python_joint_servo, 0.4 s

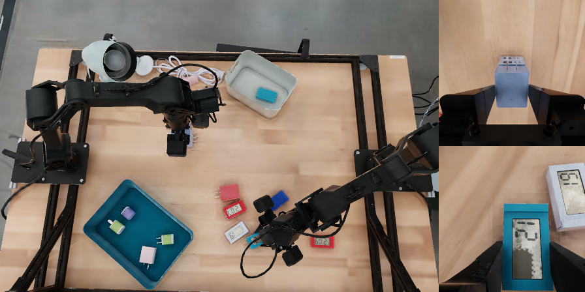R joints 33 101 46 1 1 2, -206 -114 26, -28 52 -81, 88 48 0, 33. L joints 14 108 84 -65 0 14, 79 117 92, 0 0 -100, 100 -1 0, 45. Camera -229 -3 999, 28 1 -96, 2 -100 -1
right.servo_j([0.579, 1.769, 0.805, 0.023, 0.024, 0.042])
right.gripper.move(0.033)
left.servo_j([0.251, 1.893, 1.459, -1.130, 0.009, 0.243])
left.gripper.move(0.045)

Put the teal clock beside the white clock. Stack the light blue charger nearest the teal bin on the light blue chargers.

right.servo_j([0.576, 1.795, 0.788, 0.065, 0.017, 0.034])
right.gripper.move(0.000)
left.servo_j([0.250, 1.900, 1.439, -1.107, 0.004, 0.241])
left.gripper.move(0.000)
